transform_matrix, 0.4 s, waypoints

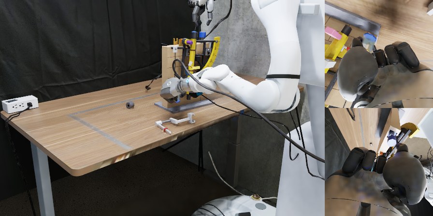R 511 -76 377, 0 -1 -100, -44 -90 1, 43, tips -85 -137 224, -81 -189 225, -38 -138 130, -17 -140 127, 0 -149 119. L 468 136 75, 32 -54 -78, 79 61 -10, 37, tips -58 147 220, -59 197 221, -22 149 125, -2 151 121, 15 158 110. Camera -520 1135 496, 69 -64 -32, -68 -73 0
right matrix: 0.899 -0.438 0.001 0.511 -0.438 -0.899 -0.009 -0.076 0.005 0.007 -1.000 0.377; gripper: 0.043; thumb: -0.085 -0.137 0.224; index: -0.081 -0.189 0.225; middle: -0.038 -0.138 0.130; ring: -0.017 -0.140 0.127; little: 0.000 -0.149 0.119
left matrix: -0.526 0.787 0.322 0.468 0.580 0.609 -0.541 0.136 -0.621 -0.098 -0.777 0.075; gripper: 0.037; thumb: -0.058 0.147 0.220; index: -0.059 0.197 0.221; middle: -0.022 0.149 0.125; ring: -0.002 0.151 0.121; little: 0.015 0.158 0.110

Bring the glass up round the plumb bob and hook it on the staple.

right matrix: 0.899 -0.438 0.005 0.511 -0.438 -0.899 -0.005 -0.076 0.007 0.002 -1.000 0.377; gripper: 0.045; index: -0.081 -0.188 0.225
left matrix: -0.520 0.791 0.322 0.472 0.586 0.604 -0.539 0.138 -0.621 -0.092 -0.778 0.074; gripper: 0.000
